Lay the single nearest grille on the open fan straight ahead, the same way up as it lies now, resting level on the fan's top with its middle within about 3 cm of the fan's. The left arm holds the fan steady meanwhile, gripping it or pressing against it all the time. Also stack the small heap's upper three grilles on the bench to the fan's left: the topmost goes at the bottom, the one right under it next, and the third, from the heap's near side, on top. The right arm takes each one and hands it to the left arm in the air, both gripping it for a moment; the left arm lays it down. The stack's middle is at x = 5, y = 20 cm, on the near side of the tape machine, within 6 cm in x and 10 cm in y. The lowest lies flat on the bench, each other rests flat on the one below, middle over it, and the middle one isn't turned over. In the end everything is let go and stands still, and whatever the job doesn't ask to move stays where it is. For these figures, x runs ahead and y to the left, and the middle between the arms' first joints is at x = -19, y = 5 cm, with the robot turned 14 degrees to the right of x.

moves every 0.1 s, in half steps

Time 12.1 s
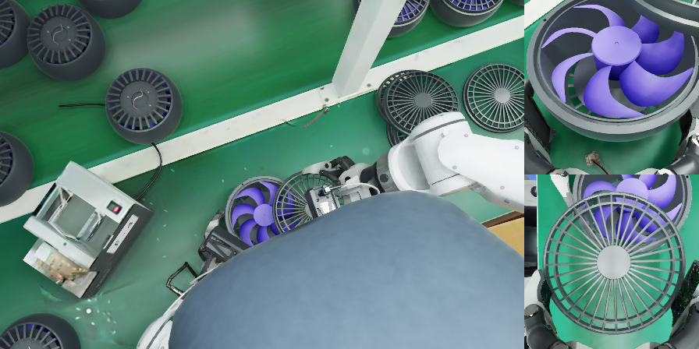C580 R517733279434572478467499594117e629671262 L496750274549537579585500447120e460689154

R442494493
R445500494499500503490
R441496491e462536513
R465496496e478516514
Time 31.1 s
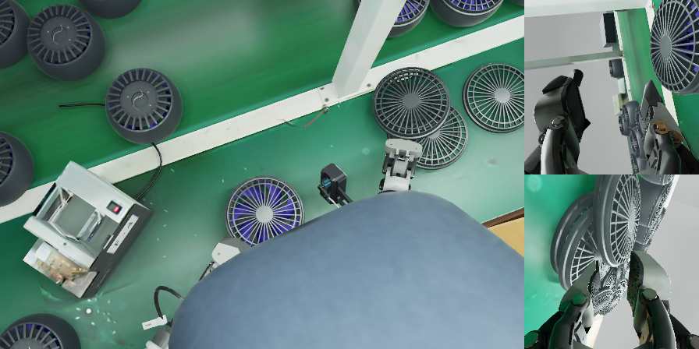C580 R557737308528545585493413548026e612692228 L490714265553518583491598485051e418668152

R500518504509502491500e465514457
R505522498505502491500
R504518498505502491500
R501514502506502493500e473506470
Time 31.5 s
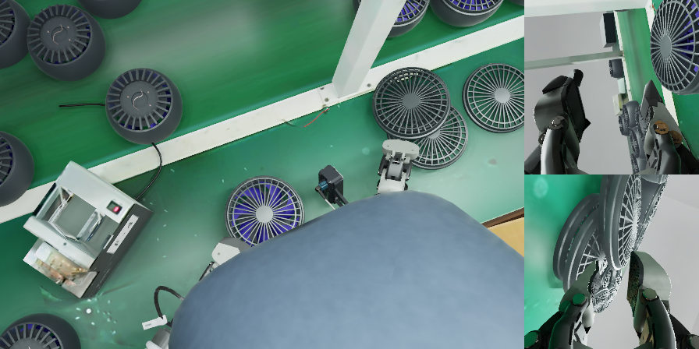C580 R557740309530538587488411543026e608694224 L490714265553518583491598485051e418668152

R499512503506502493500e472506467
R505518498504502494500
R504512498
R502506499
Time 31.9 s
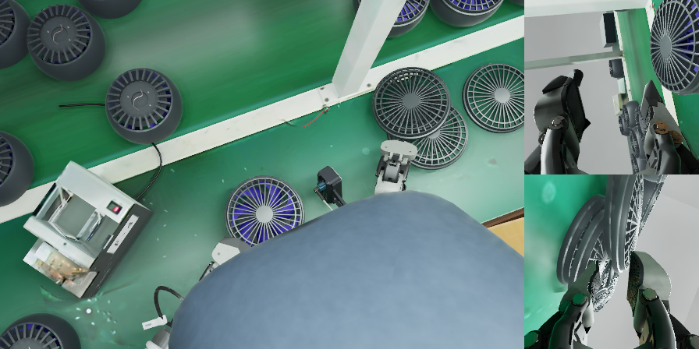C580 R558742309532535588485410541026e604695220 L490714265553518583491598485051e418668152

Re491502489
Re491502489
hold
hold
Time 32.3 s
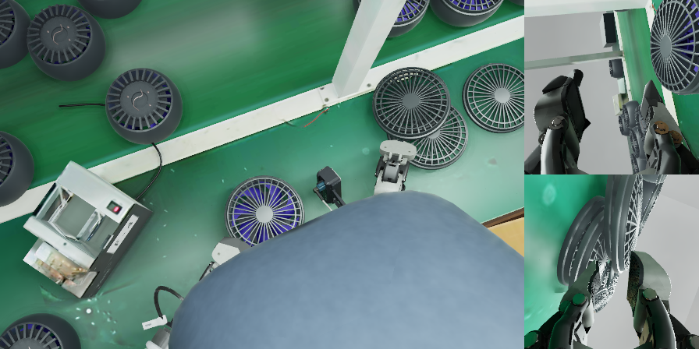C580 R558742309532535588485410541026e604695219 L490714265553518583491598485051e418668152

hold
R507502510
R512502521
R513502525
R512500526
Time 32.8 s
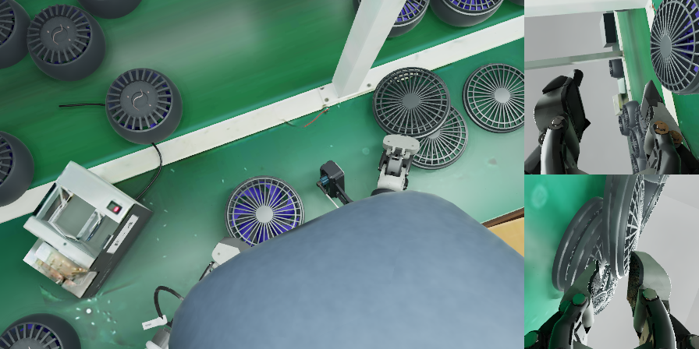C580 R559743312532535588485410541026e604695220 L490714265553518583491598485051e418668152

R508502523e494502501
R508502523e493504499
R508502518
R506502517
